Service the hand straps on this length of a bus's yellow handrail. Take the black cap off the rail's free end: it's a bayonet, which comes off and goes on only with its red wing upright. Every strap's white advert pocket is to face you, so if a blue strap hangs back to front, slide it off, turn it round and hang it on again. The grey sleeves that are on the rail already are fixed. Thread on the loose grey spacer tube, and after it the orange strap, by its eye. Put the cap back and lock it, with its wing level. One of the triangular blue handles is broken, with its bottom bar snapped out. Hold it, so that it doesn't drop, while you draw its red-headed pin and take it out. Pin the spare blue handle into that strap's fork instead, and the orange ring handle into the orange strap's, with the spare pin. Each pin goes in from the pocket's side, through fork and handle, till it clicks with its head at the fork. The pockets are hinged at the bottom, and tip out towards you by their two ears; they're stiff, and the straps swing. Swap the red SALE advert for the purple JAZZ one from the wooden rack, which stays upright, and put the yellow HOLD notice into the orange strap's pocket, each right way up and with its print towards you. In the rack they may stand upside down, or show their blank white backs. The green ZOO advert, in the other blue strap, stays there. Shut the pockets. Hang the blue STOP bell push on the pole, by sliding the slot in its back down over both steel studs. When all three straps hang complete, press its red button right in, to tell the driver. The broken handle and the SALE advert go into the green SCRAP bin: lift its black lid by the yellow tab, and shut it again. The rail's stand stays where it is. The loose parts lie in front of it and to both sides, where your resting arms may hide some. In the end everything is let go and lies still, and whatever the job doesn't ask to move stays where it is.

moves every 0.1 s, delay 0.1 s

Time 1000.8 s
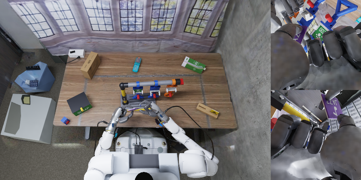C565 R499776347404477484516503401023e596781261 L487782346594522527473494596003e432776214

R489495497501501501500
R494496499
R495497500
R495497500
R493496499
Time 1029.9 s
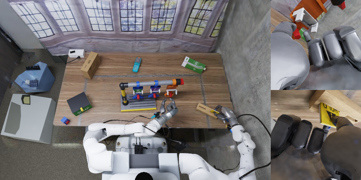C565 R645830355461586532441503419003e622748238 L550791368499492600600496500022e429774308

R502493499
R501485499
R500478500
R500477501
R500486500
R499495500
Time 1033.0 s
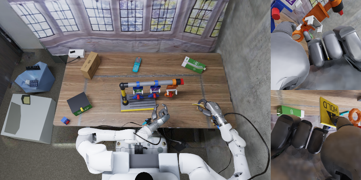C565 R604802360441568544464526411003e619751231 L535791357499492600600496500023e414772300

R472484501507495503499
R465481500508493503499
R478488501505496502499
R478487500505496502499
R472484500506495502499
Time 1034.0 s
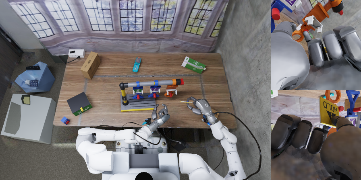C565 R581789360430555545476542412003e617756232 L535791357499492600600496500023e414772300

R477485499506495502499e495509503
R479485501505496501499
R476481502507496501499
R472478501508495502499
R480484501506496502499 Le501497505
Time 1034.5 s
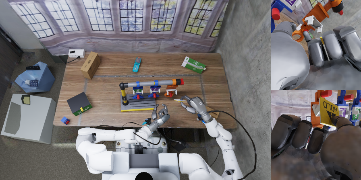C565 R567779360425548545483552416003e615759235 L535791357499492600600496500023e414772301

R485488506505497499499 Le501497505
R488490510505499498499
R490489511505499498499
R492491509504499498499
R493493508504499498499
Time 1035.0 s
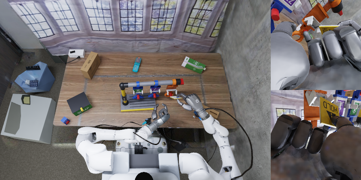C565 R562775364425547546487558420003e615761238 L535791358500491600600496500023e414771302

R494494506503499499499
R495495505503500499499
R495496505
R494495505502499499499
R495496504
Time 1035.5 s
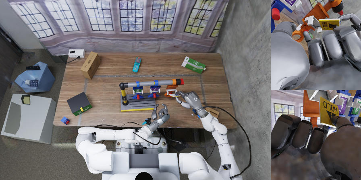C565 R560773366426547548489562422003e615762240 L535791358499492600600496500023e414771302

R498498503
hold
hold
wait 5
R498501500500499499499
R497501501500498498499
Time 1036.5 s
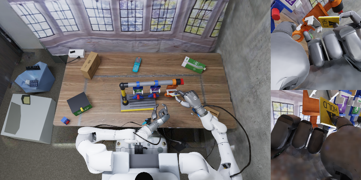C565 R559772367426547547490563423003e615763242 L535791358499492600600496500023e414771302

R498501504
R499501507
R500502507
R500502507
R500501507
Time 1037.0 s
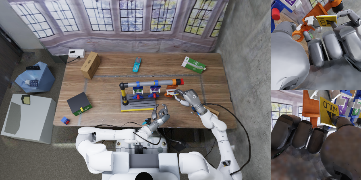C565 R558773370426548546492563422003e615763245 L535791358499492600600496500023e414771302

R499501507
R499501508
R499502507
R503502505500503496499
R506501503500507493499
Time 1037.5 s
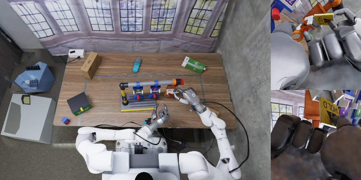C565 R558774373427550547492562422003e615763247 L535791358499492600600496500023e414771302

R501500501501508491499
R496501500501507491499
R496500499500504495499
R496500500500504495499
R495502502501506493499
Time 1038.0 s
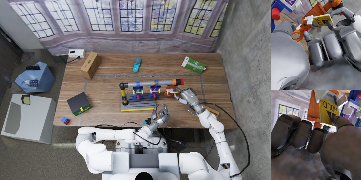C565 R558776374439558554493563423003e614763241 L535791358499492600600496500023e414771302

R495499500501504495499
R497500500
R499503503500501499499
R499505504
R499504504500501499499
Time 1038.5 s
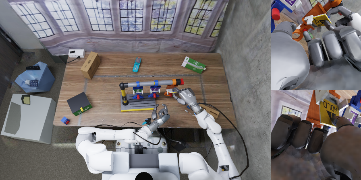C565 R557777375446562557493564424003e613764239 L535791358499492600600496500023e414771302

R500505504
R499505504501501499499
R499506504
R499504504
R500502503
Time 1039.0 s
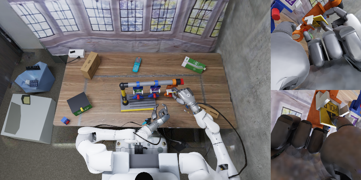C565 R556780377447563558493565424003e613765240 L535791358499492600600496500023e414771302

hold
hold
hold
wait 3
R500500500500500499517 L512500508501498506500
R500500500500500499517 L525500516503496511500
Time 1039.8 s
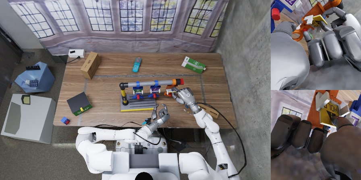C565 R556780378448562558493565424005e613765240 L536793358499492600600500501023e417772303

R500500500500500499511 L522494514504498507500
R508490491500501501500 L518496511499498502500
R516481483 L518501511494496500500
R517483484499501501500 L517497510495496499500
R520489486497505505500 L511498508493498494500
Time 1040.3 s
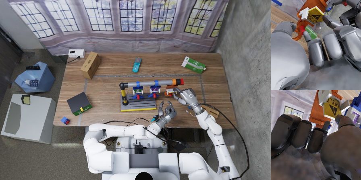C565 R561775374447562558491564424015e612763235 L547791363494495600600506506023e429774307

R524492486496509509500 L508501505490499490500
R528498487494512511500 L506500504495501490500
R529502489493513512500 L505500504501504492500
R529502490493514513500 L500502508508504500500
R530502490493514512500 L496502514513503506500
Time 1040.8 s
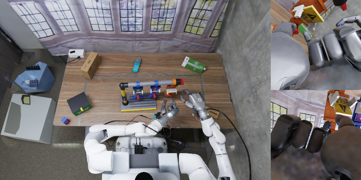C565 R572773369447557563467554423015e608762224 L551790366497500600600493503023e430775306

R528501490493512511500 L498501510509502504500
R525501491494510510500 L498503503
R521500492496509508500
R516500493497507506500
R512500495497505504500
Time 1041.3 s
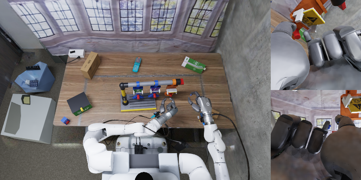C565 R585774365449554567444539427016e601762214 L550791368499490600600497500023e428774307

R511500496498504503500
R509499496499504503500
R508499497499503503500
R507499497498503503500
R508499497498503502500
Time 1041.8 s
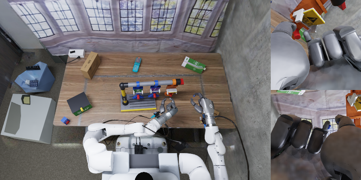C565 R589774363451553569437533429016e598762210 L550791369499490600600497500023e428774307

R507499497499503502500
R504499498
hold
hold
hold
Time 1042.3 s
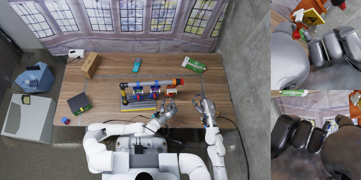C565 R591774362451553569434530431016e597762209 L550791368499490600600497500023e428773308

hold
L500499507
L500499514
L499498519
L499497520
L500497519
L500497519
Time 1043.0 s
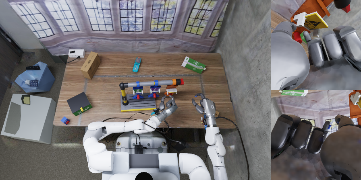C565 R591774362452553570434530431016e597761209 L550791375500490600600497500023e429772310

L500498512500500500476
L500498506500500500476
L500499502
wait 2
L499497502493499499498
L500494503486499499498
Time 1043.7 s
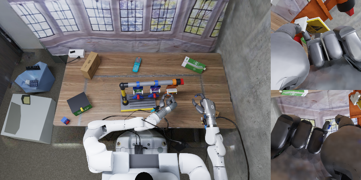C565 R591774362452553570434530431016e597761209 L550790378500492600600497500004e429771311

L499492503483500499498
L499492504483500499498
L499492504483500499498
L499492505484499499498
L498493506484499499498
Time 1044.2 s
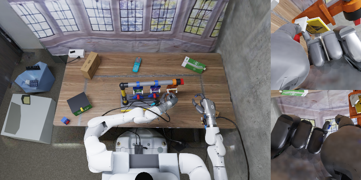C565 R591774362452553570434530431016e597761209 L551788379500524597600496501004e431768316

L498493507484499499498
L497494508483499499498
L498494509483499500498
L497495510484499500498
L497495510484499499498
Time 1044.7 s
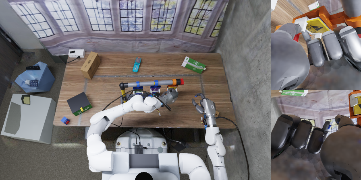C565 R591774362452553570434530431016e597761209 L551786380501556583600495502004e436763321

L497497508491499500498
L497498508
L499498504500499500523
L499498502500499500523
L499498502500500500514
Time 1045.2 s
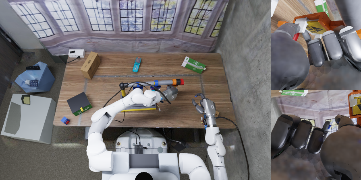C565 R591774362452553570434530431016e597761209 L550785382500562578600495504021e439760324

hold
hold
hold
hold
L500488484
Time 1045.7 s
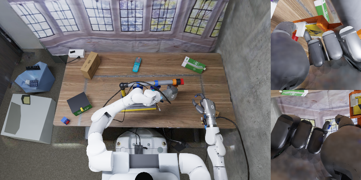C565 R591774362452553570434530431016e597761209 L550785382501562578600495503023e439760324

L500475469
L504479476
L503491492
hold
hold
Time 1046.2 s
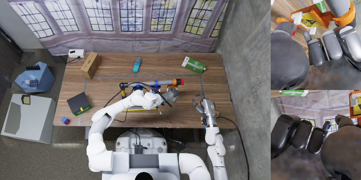C565 R591774362452553570434530431016e597761209 L550779374501563578600495503023e439761323

hold
L494505491494499495500
L488510483488498490500
L480513483486496487500
L476512484486495487500
L470513488487494489500
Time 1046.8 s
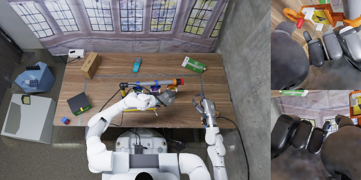C565 R591774362452553570434530431016e597761209 L544783367509575565598481509023e430767315

L467513491489493490500
L472511495492494493500
L472511495494495494500
L469511496495495494500
L463514496495494495500
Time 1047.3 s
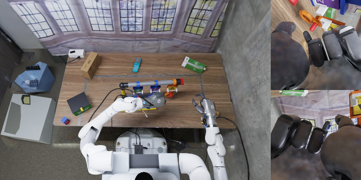C565 R591774362452553570434530431016e597761209 L529788364514582555593470521023e416772302

L476509498496496498500
L477510497497496499500
L473511495498496498500
L465516493497495498500
L476510496498496499500
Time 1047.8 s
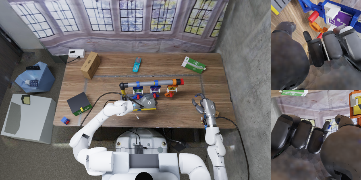C565 R591774362452553570434530431016e597761209 L515794362514585552590468529023e404771290

L476510496499496500500
L473511493499496499500
L465516492498495500500
L477510495499497501500
L476509498499497501507
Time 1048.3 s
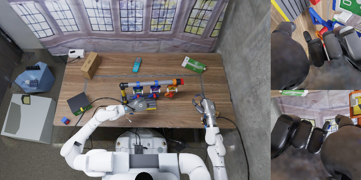C565 R591774362452553570434530431016e597761209 L502800359510586550588469536023e395767278

L471510498500496501507
L463515498499494503500
L477510498499496502500
L477509500500496501500
L471510501500496502500
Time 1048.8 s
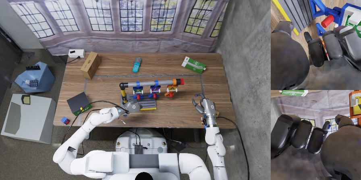C565 R591774362452553570434530431016e597761209 L491804359505586550586470541029e389762271

L463514502499495504500
L476508502500496502500
L476508502500496502506e496494486
L470511501500495502506
L463513503500494503500
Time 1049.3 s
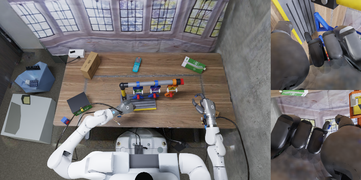C565 R591774362452553570434530431016e597761209 L476809360498586551584474548034e385757263

L475509501499496502500
L475509501499496502500
L470510500500495502500
L463514500500494503500
L476509499499496502500
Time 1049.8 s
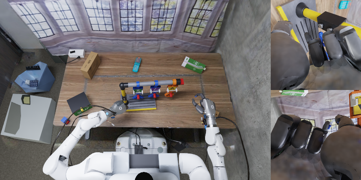C565 R591774362452553570434530431016e597761209 L461814360490586550581477555034e382753256

L475509498499496502507
L470510498500496503507
L463514497499495503500
L476508498499496502500
L475507497500496502500
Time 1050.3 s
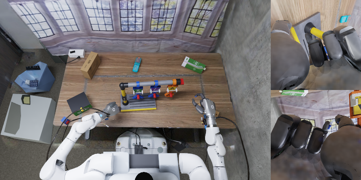C565 R591774362452553570434530431016e597761209 L449818360484586548578481560040e382750250

L470508496500496503500
L463511495500494503500
L476507497500496502500
L476506496499497502507
L469506496500496503507
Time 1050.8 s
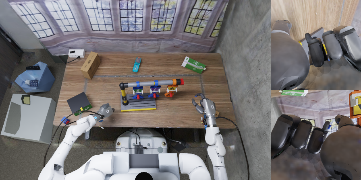C565 R591774362452553570434530431016e597761209 L436822358477585547575484565041e382749244

L461508495500495504500
L476505495500497502500
L476504495500497502500
L470505493500496503500
L462507491499495504500
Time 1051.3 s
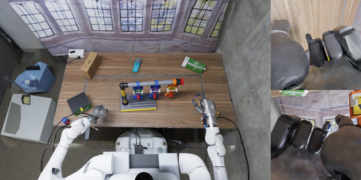C565 R591774362452553570434530431016e597761209 L420825356469583546571489569046e382747239

L476504494500497502500
L476503493500497502506
L470504490500496503506
L462506488499495504500
L476504492499497502500
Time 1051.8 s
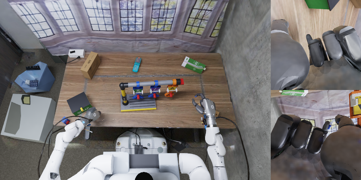C565 R591774362452553570434530431016e597761209 L405827352462582543567493574051e383745233

L477503492500497502500
L471503489500497503500
L464505485500495503500
L476503490500497502500
L476502491500497502500e500493493
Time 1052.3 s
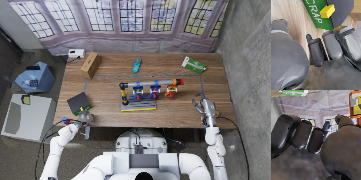C565 R591774362452553570434530431016e597761209 L393829348457580541564495577051e383744229

L470500491501496503500
L462501488500495505500
L476501492500497503500
L476498494501497503500
L470496494502497503500
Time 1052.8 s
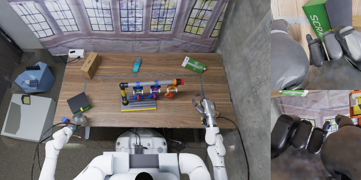C565 R591774362452553570434530431016e597761209 L380829344450577539560498580051e384741225

L464496493501496504500
L474497495501497503500
L480496497501498503500
L481496497501498503500
L481496498501498502500
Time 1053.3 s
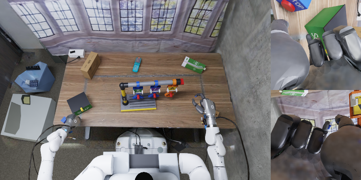C565 R591774362452553570434530431016e597761209 L367827342444573538556500583051e384740224

L485497499501498502500
L487497499
L490498499
L491498498501499501500
L492498499
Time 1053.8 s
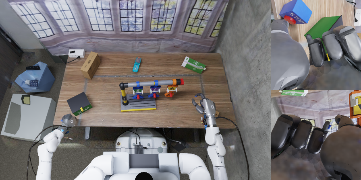C565 R591774362452553570434530431016e597761209 L361826341441572538554500584051e384740223

L493498499501499501500
L492498499
L495499499
L497500499
hold
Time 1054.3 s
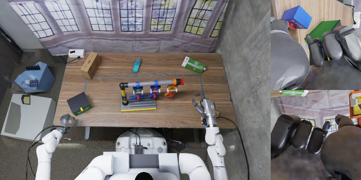C565 R591774362452553570434530431016e597761209 L359825341440571538554500584051e384740223

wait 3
L495505503
L491511505500502501500
L490513507
L491514507500503500500
L490514507500503500500
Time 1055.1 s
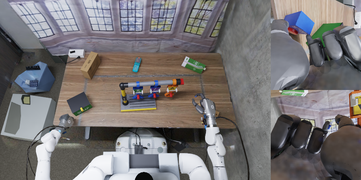C565 R591774362452553570434530431016e597761209 L355829343441570540556500583051e383741227

L490514506500502500500
L494509504
L498503502500501500460
L500500502500501500460
L501499502500500500465
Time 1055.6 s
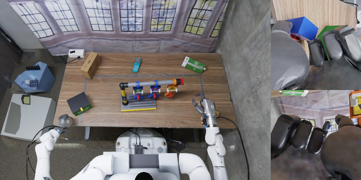C565 R591774362452553570434530431016e597761209 L352833344442570541558501582038e382742231

L501499502500500500465
L501499502500500500465
L501487501
L501475501
L499478502
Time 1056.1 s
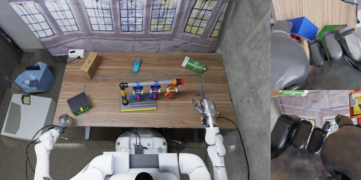C565 R591774362452553570434530431016e597761209 L353829344442571541558501581038e382741230

L498491501
L499500498
L499501498
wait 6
L513496493498501495490
L525492486495503489490
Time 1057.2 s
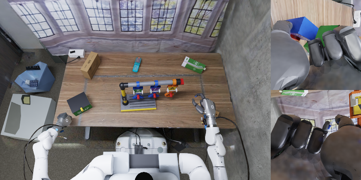C565 R591774362452553570434530431016e597761209 L354826343444572540558500582038e381739229

L524490488496503490490
L525492497497505494490
L533495503497507494490
L537497505496508494490
L536498508497508495490
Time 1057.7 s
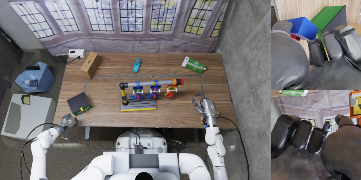C565 R591774362452553570434530431016e597761209 L367824340457582538564498577038e380736229

L537500509497508496490
L539502510497508496490
L524501507498505498490
L523501507499505498490
L530501509498506498490
